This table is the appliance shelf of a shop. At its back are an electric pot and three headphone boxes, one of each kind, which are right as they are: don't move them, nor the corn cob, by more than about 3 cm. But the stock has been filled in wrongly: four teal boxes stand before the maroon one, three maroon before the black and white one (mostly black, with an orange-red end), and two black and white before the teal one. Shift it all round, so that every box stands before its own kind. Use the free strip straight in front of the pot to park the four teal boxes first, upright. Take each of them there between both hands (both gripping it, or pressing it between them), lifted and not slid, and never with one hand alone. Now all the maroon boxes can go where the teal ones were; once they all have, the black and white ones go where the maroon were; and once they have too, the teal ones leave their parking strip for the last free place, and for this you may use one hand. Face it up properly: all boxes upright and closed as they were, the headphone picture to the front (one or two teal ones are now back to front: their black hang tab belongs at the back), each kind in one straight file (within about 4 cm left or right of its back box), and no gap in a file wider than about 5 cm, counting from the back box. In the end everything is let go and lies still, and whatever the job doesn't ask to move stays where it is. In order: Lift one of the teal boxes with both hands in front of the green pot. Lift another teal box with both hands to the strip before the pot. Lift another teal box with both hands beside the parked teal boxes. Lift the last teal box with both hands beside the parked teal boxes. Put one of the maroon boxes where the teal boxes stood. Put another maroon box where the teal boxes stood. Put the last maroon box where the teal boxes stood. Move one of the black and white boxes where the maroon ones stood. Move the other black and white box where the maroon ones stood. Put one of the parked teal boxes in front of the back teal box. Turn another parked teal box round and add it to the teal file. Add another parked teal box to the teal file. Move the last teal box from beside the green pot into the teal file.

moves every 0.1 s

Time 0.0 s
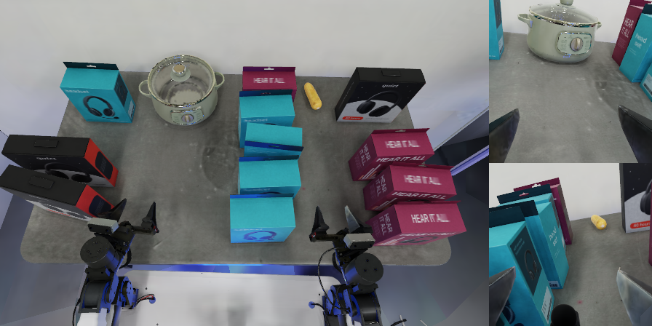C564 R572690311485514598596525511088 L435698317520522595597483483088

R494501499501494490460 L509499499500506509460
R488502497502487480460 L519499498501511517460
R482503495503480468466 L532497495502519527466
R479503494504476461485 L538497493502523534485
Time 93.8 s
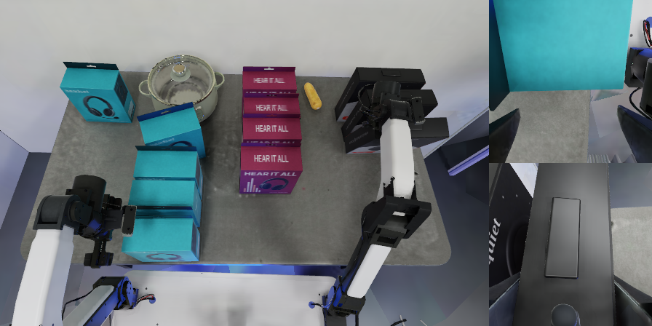C564 R626681370566571524508526404061 L429694290502600499502499400087

hold
R500501495492500499490 L503500501500499500500
R500501490485500499490 L506500502501498500500
R501502486482500498490 L512500502
R503502482480501497490 L517501502
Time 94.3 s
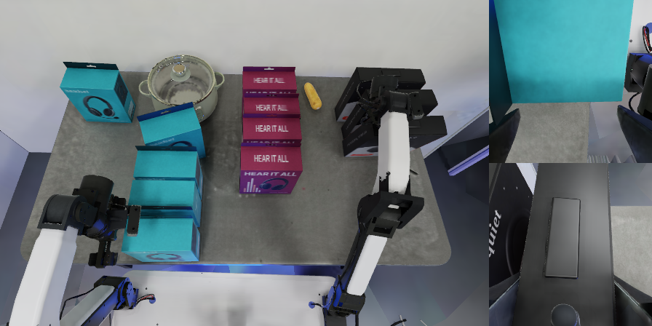C564 R625681371564574518509516402061 L432694290502600500502500400087

R505505485484501496490 L521501502500497500500
R506507488487501495490 L522501503500497500500
R507509491490501495490 L528501504501497499500
R507510492492501495490 L534500504501497499500
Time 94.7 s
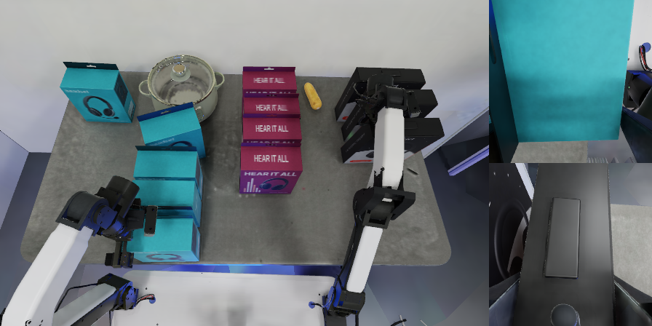C564 R624683371564576512509508401061 L440694291501600499502499400087

R507506491493501495490 L536502504
R507501491494501495490 L534505504500498499500
R508500490494502496527 L526509504
R508500490494502496527 L521513504499499499500
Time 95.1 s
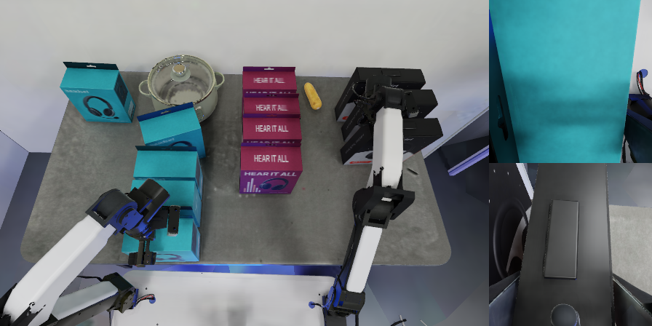C564 R625684371566574512509507401074 L453696291501600498502498400087

R507502489494501496522 L511509502
R504507489492501499505 L505505502
R503503493495500500500 L502502501500500500460
R502502495497500499500 L502501501500500500460
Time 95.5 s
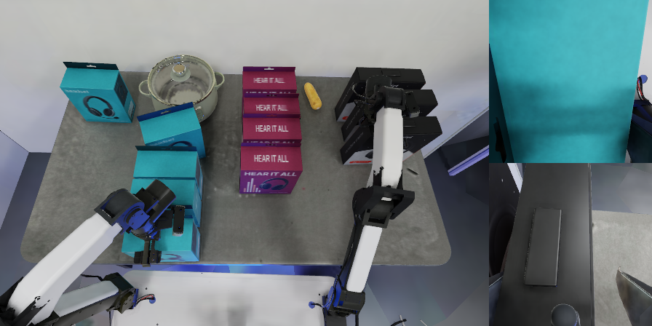C564 R626684370568573508508503400087 L455698291501600497502497400080

R500491503501498493500 L501501501500500500460
R500476510505496487500 L500501500500500500460
R499467512507491482500 L498491498500501500460
R500464511507488481500 L496481497500502500460
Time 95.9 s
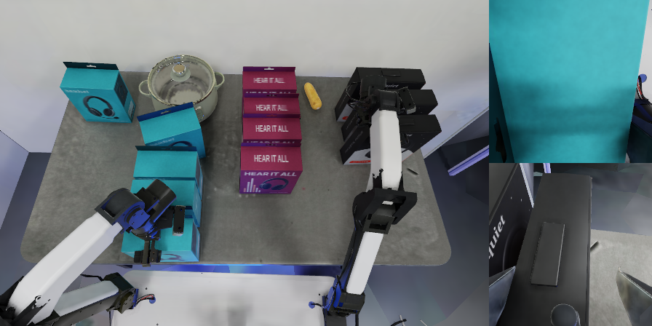C564 R625677372578561516516506401087 L455696291501600497502497400079

R496466506505485484500 L481482490501505499490
R491470502503483488500 L467490484502507499490
R478475484499477493500 L451497482503509502490
R469478470497471496500 L443501484505511503490
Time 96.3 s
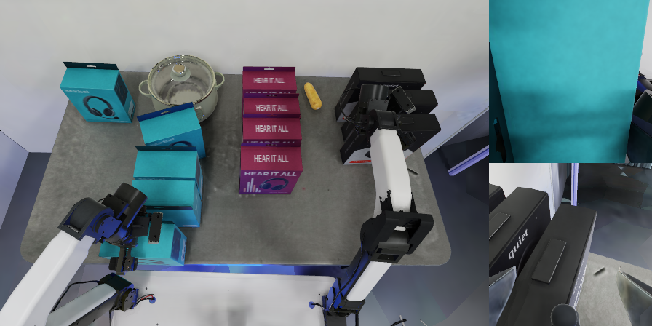C564 R621668367579550536539503408087 L441693287502600501497501400079

R461481458496467500500 L435500493505512506490
R457487453494465501500 L431497499503513509490
R455492448493465502500 L432494510500512509490
R455494447493465502500 L434492520499510507490
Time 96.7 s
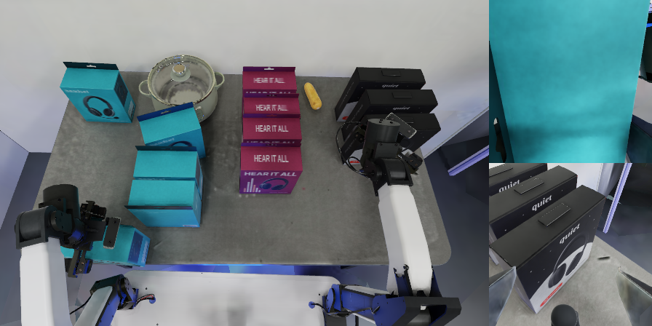C564 R606662346558554561573499431087 L415692287494600502492501400078

R455496445493465502500 L442491535499506504490
R455498444493465502500 L449491544500503502490
R455499443494465501500 L459491554501500500490
R455499442495465501500 L465491559502498499490
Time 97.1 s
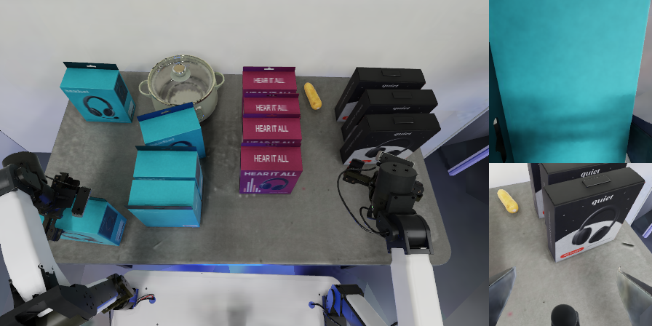C564 R593659327532559574592498462087 L398690302493600500490499401078

R460499447496468501500 L472492563503496498490
R464499453497472502500 L476494565502495497490
R472499466498479501500 L481498564502494496490
R478498475500484501500 L484502561501494496490
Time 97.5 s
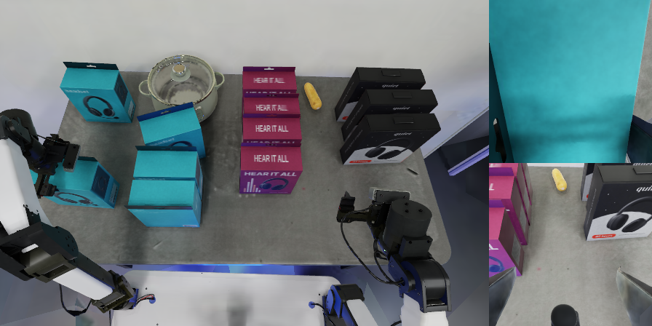C564 R581658308505562578600498495087 L386689332496600503496502400078

R488497487501491501500 L489507548499495496490
R493497494501495501500 L492511539498496496490
R496498499501497501500 L497514520497498496490
R496498499501498501500 L501515508497499497490
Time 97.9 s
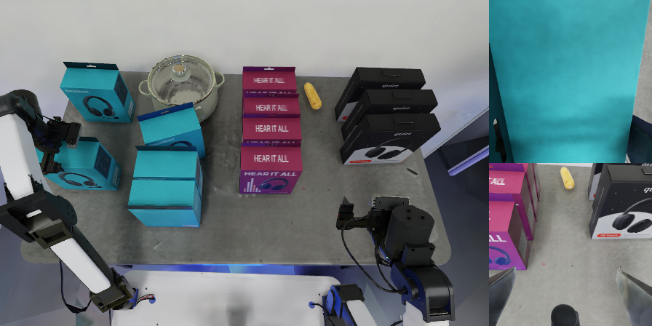C564 R580658306502562578600498499087 L383694345500600500500500400078

R496498499501498502500 L502514500496500497490
R496498499 L502515499496500497490
R496498499 L501510498497500498490
R497498499 L501503499
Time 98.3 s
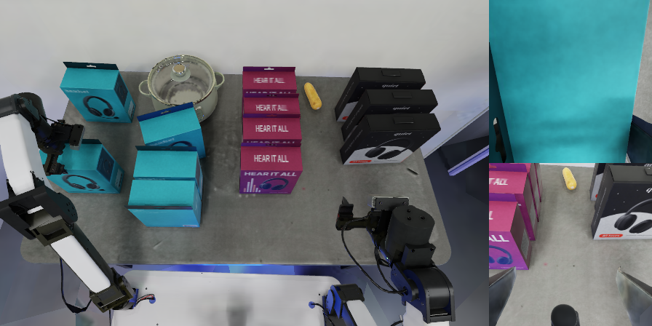C564 R579657306501562579600498500087 L383698345502600497500497400078

R498499500 L501502499
L501502499
L501502499
L500502499
L501502499
L501502499
L500502499
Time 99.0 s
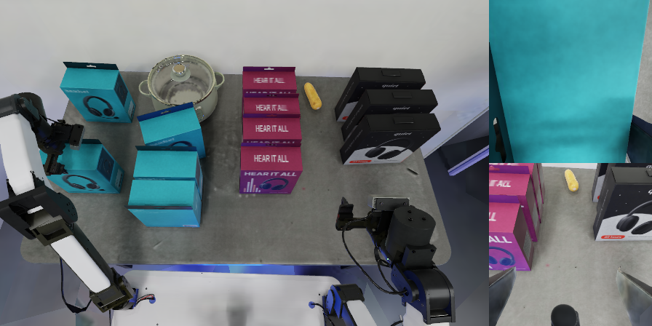C564 R579657306500561579600499501087 L383698345502600497500497400078

L500502499
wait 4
L500501499499500500514
L500501498499500500510
L500488498500500505508
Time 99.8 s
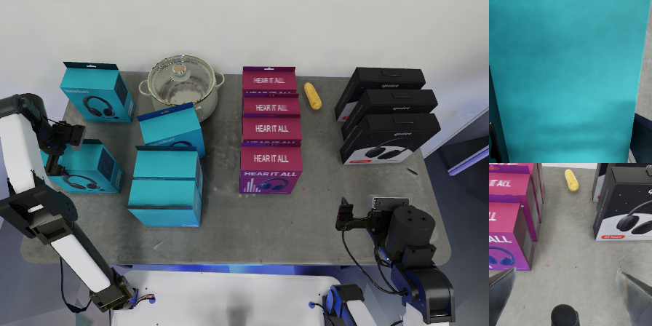C564 R579657306500561579600499501087 L384699345503600495500495400087

L500472499502500512500
L500456502505500517500
L501448505508500520500
L504451504510500517500
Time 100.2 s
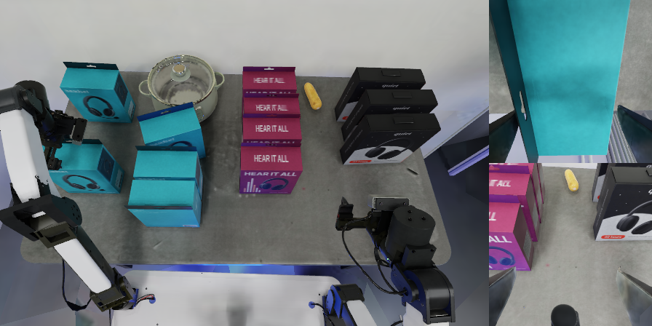C564 R579657306500561579600499501087 L384687346487599500499500400087

L508455503511500514500
L522470490509499507500
L535484479507500500500
L547501470503500494500
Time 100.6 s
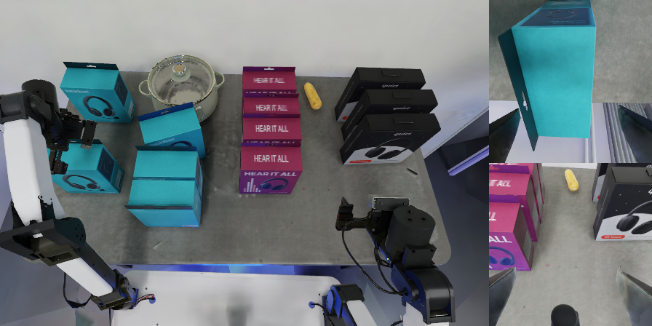C564 R579657306500561579600499501087 L395677339479598508498507400087

L552512467502500490500
L555522465499500488500
L553525466499499488500
L548526472498499490500
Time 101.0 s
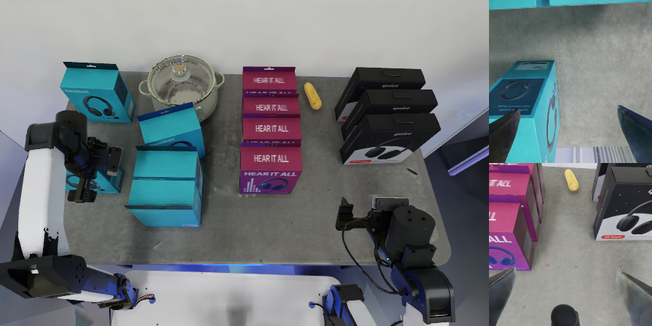C564 R579657306500561579600499501087 L415687324494600501498501400087

L542524477498498491500
L532517486500498494500
L524511492501499496500
L513503498502500498500
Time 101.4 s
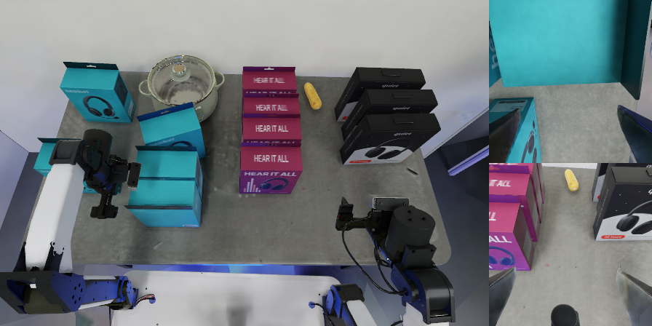C564 R579657306500561579600499501087 L426694317501600497499497400087

L505499502503500499500
L501497503504500500500
L501496503503500500500
L501496504503500500500
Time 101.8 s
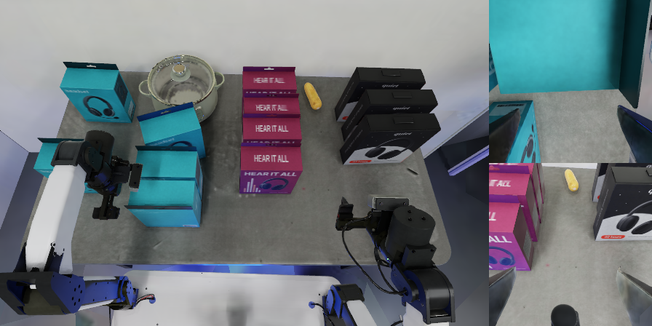C564 R579657306500561579600499501087 L427695317502600497499497400087

L501496503503500500500
L501497503
L501498502
hold
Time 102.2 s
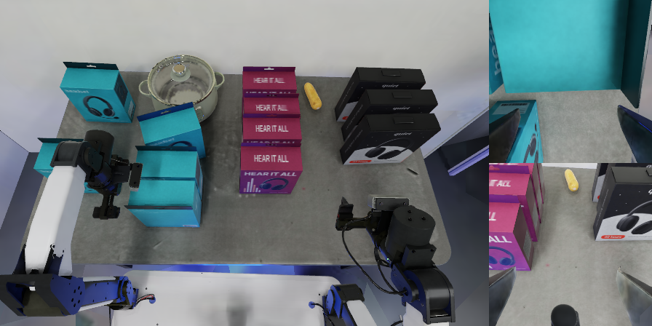C564 R579657306500561579600499501087 L427694317502600499499499400087

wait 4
L506500502500499500500
L512500503
L516500502500498500500
L518501500
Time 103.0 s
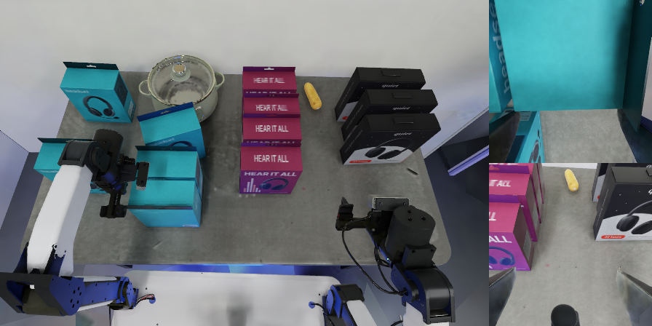C564 R579657306500561579600499501087 L432694318502600499499499400087

L520501500
L521502501
L526502501
L531501502
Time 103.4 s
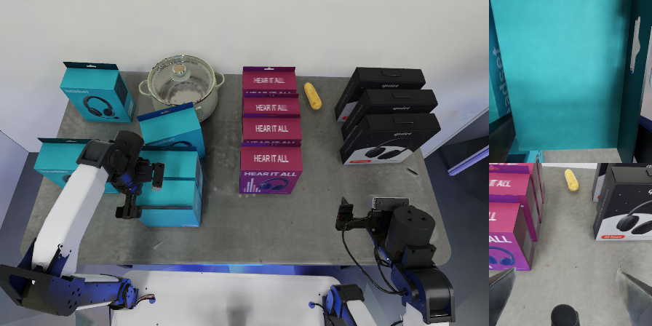C564 R579657306500561579600499501087 L441694318503600499499499400087

L531503502
L527506502
L520510502498499501500
L515512502
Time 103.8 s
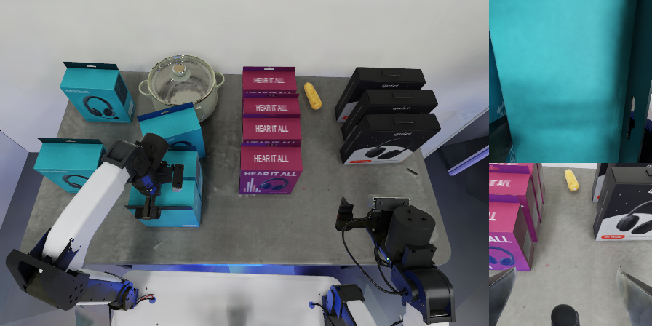C564 R579657306500561579600499501087 L452696318502600497499497400087

L508509502
L503505501
L500503501500500500460
L500502501499500501460
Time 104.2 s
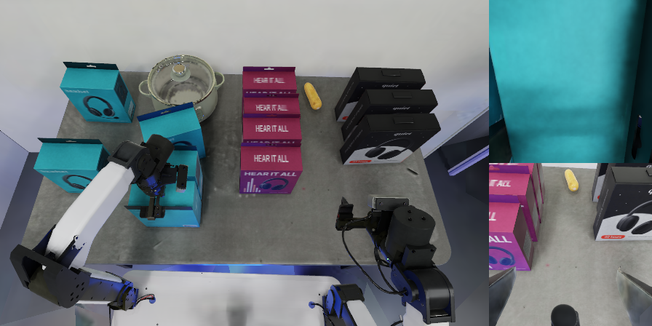C564 R579657306500561579600499501087 L454698318502600497500497400080

L500502501499500501460
L500502500500500500460
L500502500500500500460
L500501501500500500460
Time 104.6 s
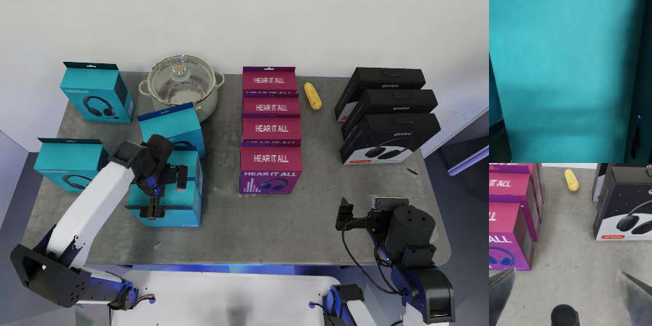C564 R579657306500561579600499501087 L454698318502600497500497400079

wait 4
L499490498499499500490
L498479495497497501490
L491476479496487500490
L485479463496479500490
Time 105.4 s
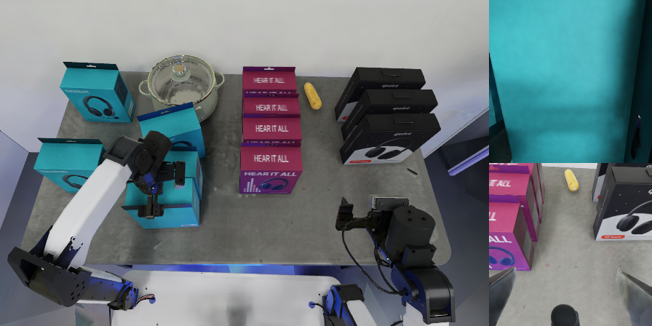C564 R579657306500561579600499501087 L453693317502600495505495400079

L475490456495468500490
L470498459496461500490
L468503469498457500490
L469503475500457501490
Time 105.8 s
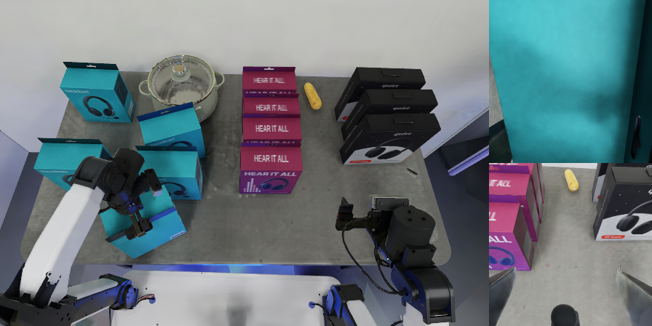C564 R579657306500561579600499501087 L440692302504600492554491416079

L472503482500458501490
L473502486500460501490
L475500491500462501490
L475499494500463502490
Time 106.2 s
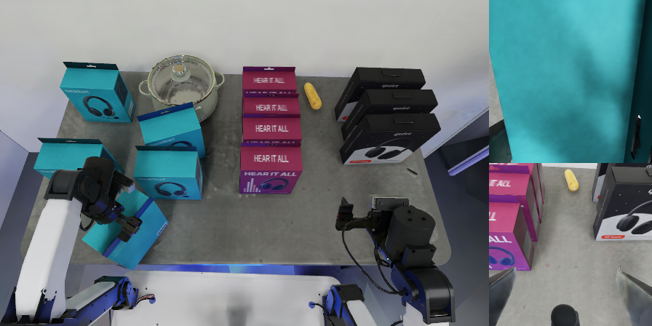C564 R579657306500561579600499501087 L428693298506600495588492454079

L474497498500461502490
L472496501500458502490
L470495503501457502490
L470494505501457503490
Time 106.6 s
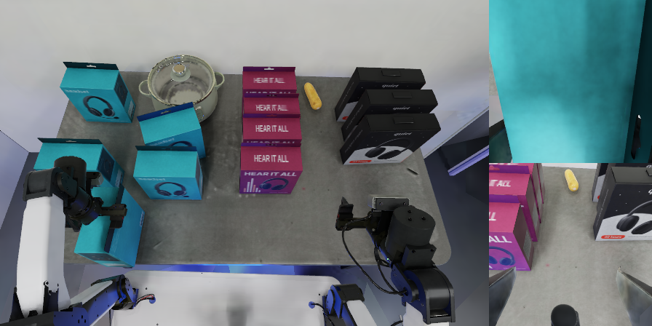C564 R579657306500561579600499501087 L417693297506600496600494505079

L470493507501456503490
L469493508501456503490
L469493509501455503490
L469493509502455503490
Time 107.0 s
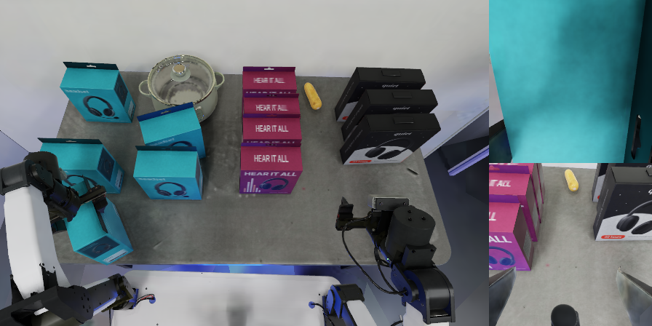C564 R579657306500561579600499501087 L405692300505600498582497558079

L468493511502455502490
L468493512503456502490
L468494513504457502490
L468494514505457502490
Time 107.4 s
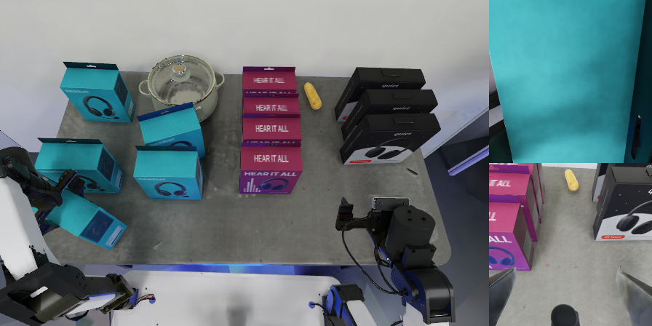C564 R579657306500561579600499501087 L394691303504600504539495592079

L471497515507462502490
L474499516509468502490
L481504515512478501490
L486509515514485502490
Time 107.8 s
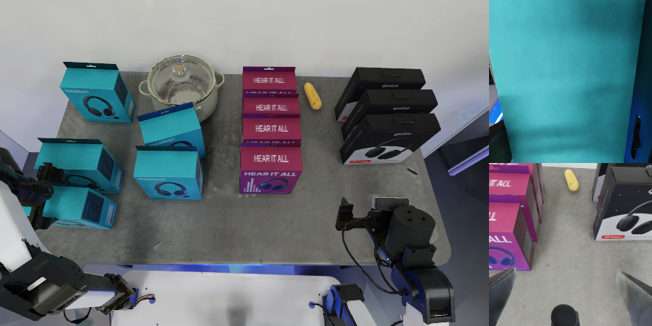C564 R579657306500561579600499501087 L386694308501599515504485599079

L493506518510492502490
L496500523507497502490
L497496532504499502490
L496494538502499502490
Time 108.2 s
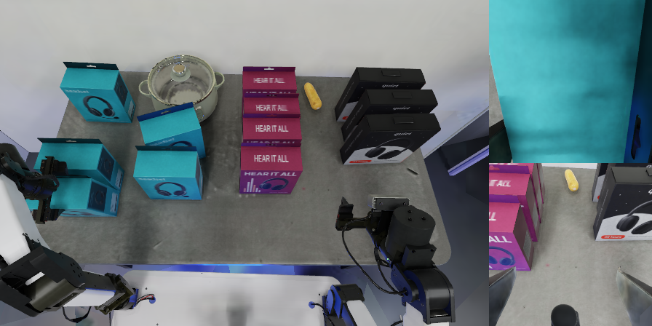C564 R579657306500561579600499501087 L386696317501598519500481598079

L495493544502499503490
L495493549504499502490
L495492550504499502490
L495492549504499502490
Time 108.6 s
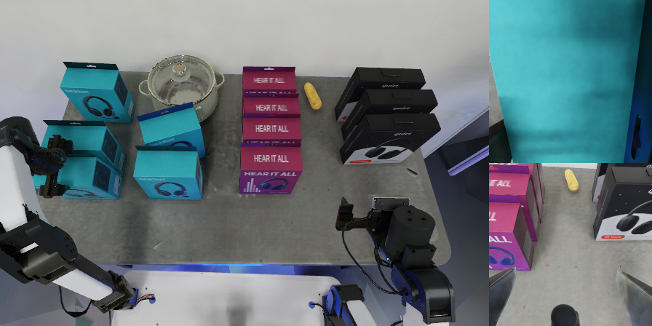C564 R579657306500561579600499501087 L385696333500598518499482598079

L496493541504500502490
L496493534504500502490
L496493520503500502490
L497493510503500502490
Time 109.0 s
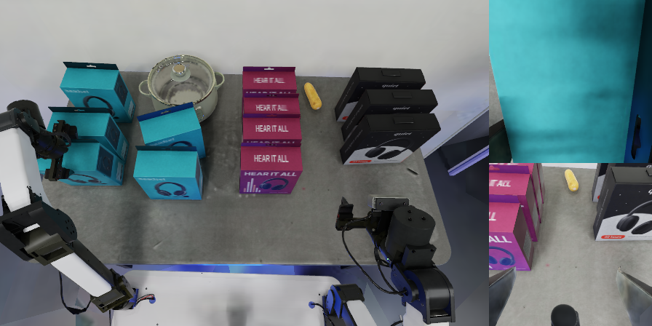C564 R579657306500561579600499501087 L385696343500598519500481598079

L497493505503500502490
L497493504503500502490
L497494504503500502490
L497494504503500502490
L497494504503500502490
L497494504503500502490
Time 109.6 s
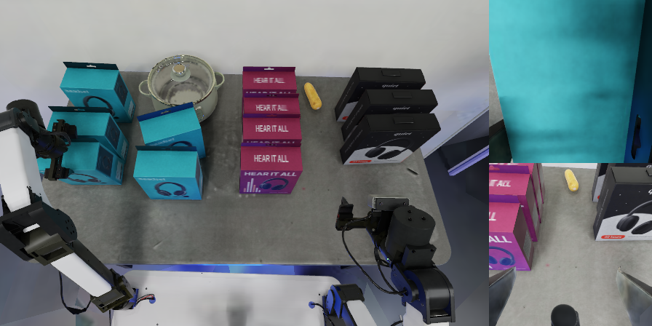C564 R579657306500561579600499501087 L385696343500598520500480598079

L497496503
L498498502
hold
hold
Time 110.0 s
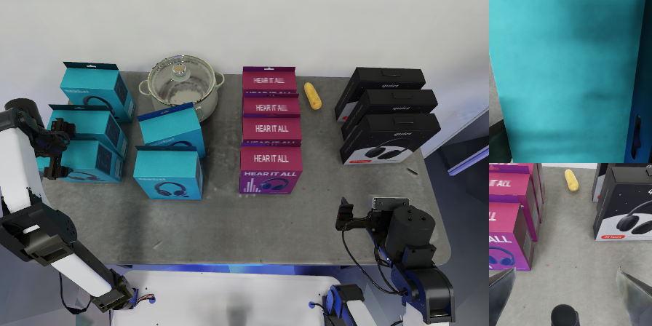C564 R579657306500561579600499501087 L384695344499598522500478598079

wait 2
L500502497494500500490
L501503493488499500490
L502505492484500499490
L503507489482500498490
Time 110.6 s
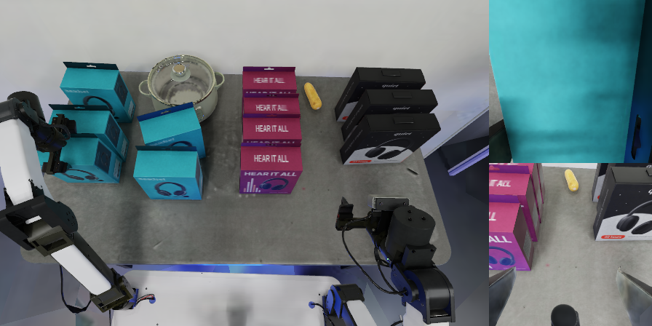C564 R579657306500561579600499501087 L384694345498599514500486599079

L503510488484500498490
L503511488487499499490
L503512490490499499490
L502513492492500500490
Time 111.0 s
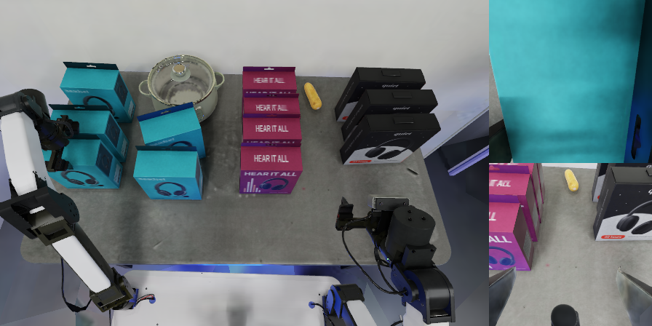C564 R579657306500561579600499501087 L384697345499600505500495600079

L502511492493500499490
L502508491494500499490
L503506490494500499514
L502505490494499499509
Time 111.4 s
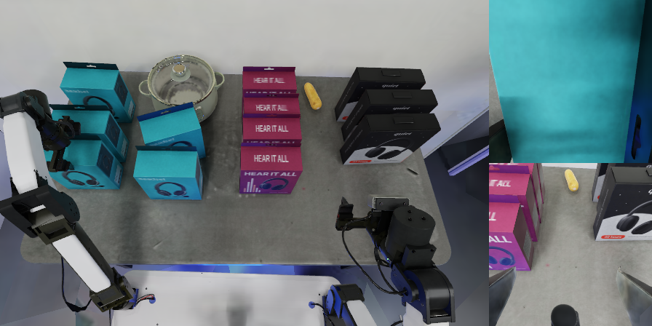C564 R579657306500561579600499501087 L384698345499600504500496600083

L515501492495499500508
L528498493496499501500
L541495496
L543494496498499501500
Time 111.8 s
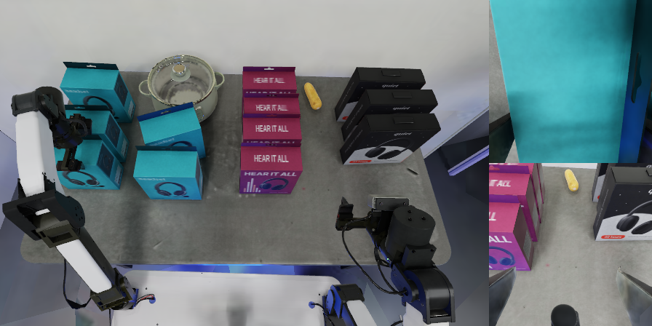C564 R579657306500561579600499501087 L394695346497600505500495600087

L548495496499499502500
L552494497500500503500
L545489491499510503500
L535486483498519504500
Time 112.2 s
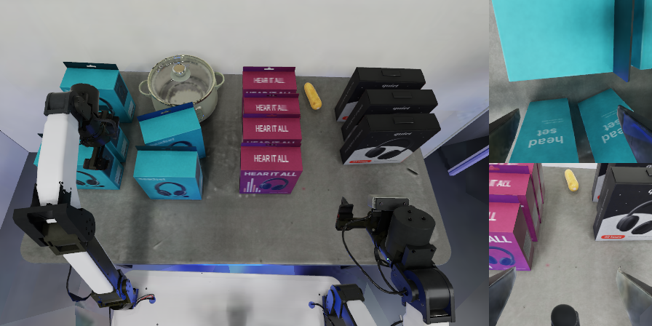C564 R579657306500561579600499501087 L413690346495599511509490599087

L516484476497531505500
L502484472495538506500
L494487475494548507500
L491490477494555507500
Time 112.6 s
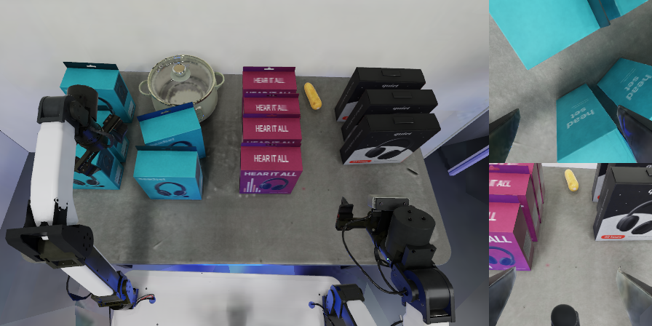C564 R579657306500561579600499501087 L414682340494599514555491583087

L493495483494560507500
L497498487494562507500
L502501491493563506500
L504502492493563506500
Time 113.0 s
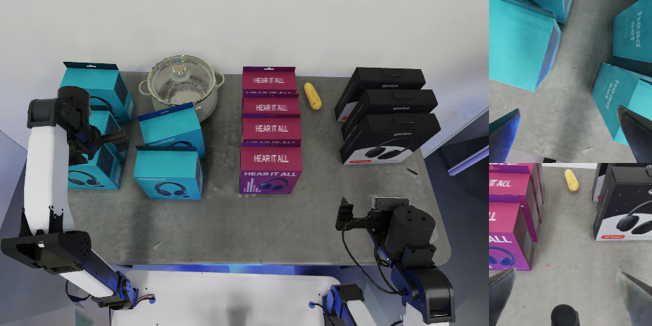C564 R579657306500561579600499501087 L413679340496599516595499532087

L505503494494563506500
L506504495494563506500
L507507497494563505500
L508509497494563505500
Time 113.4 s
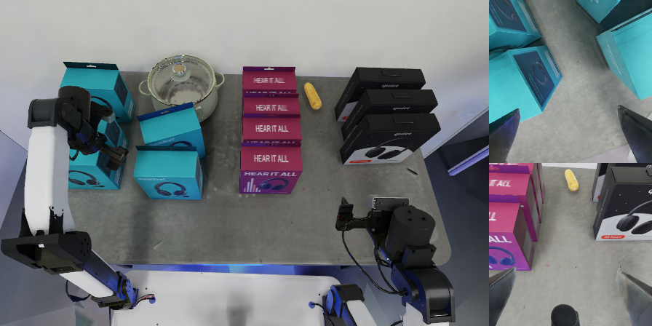C564 R579657306500561579600499501087 L415679341498599514590508458087

L509516499493563504500
L509521500492563504500
L511529500491557502500
L514533499490551501500
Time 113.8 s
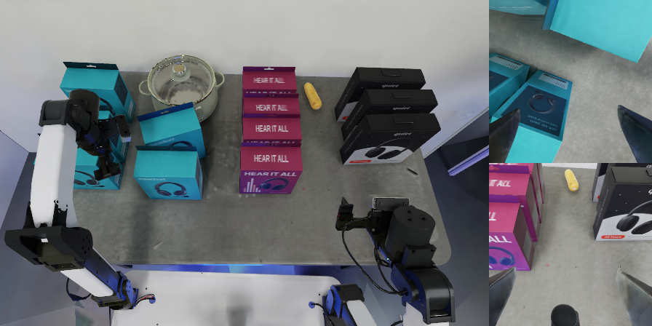C564 R579657306500561579600499501087 L418685342500600508537508407087

L520529498491537500500
L524523497493525499500
L517514495494513499500
L508508494495505499500
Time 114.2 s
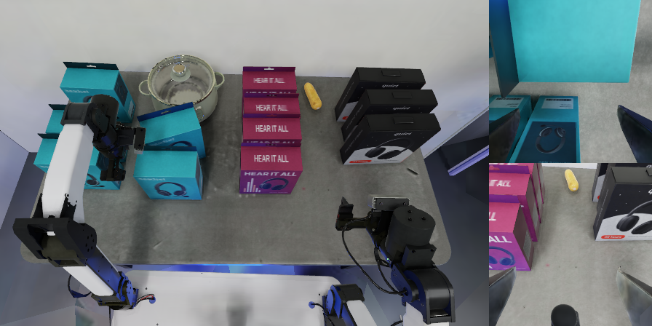C564 R579657306500561579600499501087 L426692342501600503502503400087

L502506494496501499500
L502505493496501499500
L502505493496501499500
L502505493495501499500
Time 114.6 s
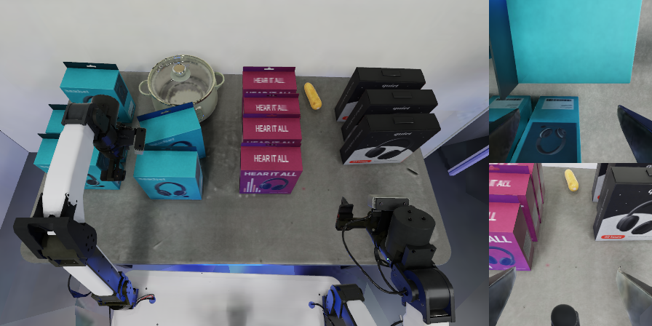C564 R579657306500561579600499501087 L426693342501600502501502400087

L502503494496501499500
L502502496
L502501498
hold
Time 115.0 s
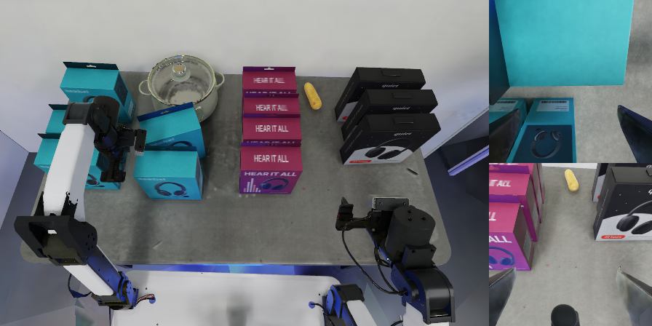C564 R579657306500561579600499501087 L426693341501600499501499400087

hold
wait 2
L503500501
L507500502
L513500502
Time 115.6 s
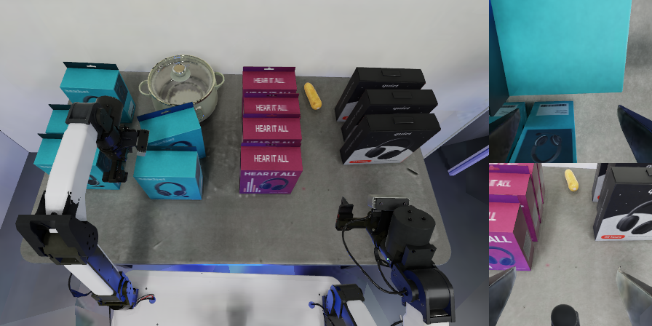C564 R579657306500561579600499501087 L428694341502600498499498400087

L518500502
L521500502
L521500502
L528500502
